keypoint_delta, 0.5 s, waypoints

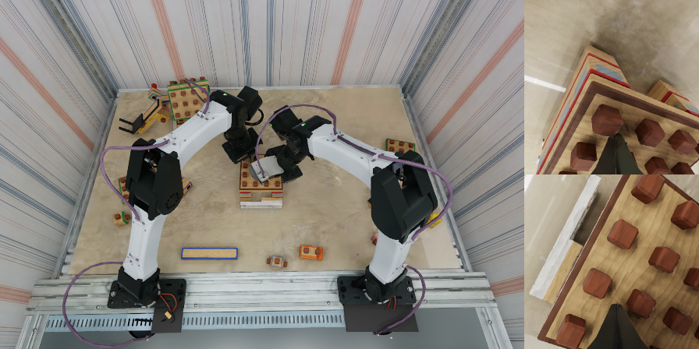R 23 747 417, -39 92 1, -46 -21 86, 0. L -45 750 477, 21 98 -1, 85 -17 50, 0. Camera 845, -1 87 49, 100 1 0

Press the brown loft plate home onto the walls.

R505492500502500493503502494 L498496500
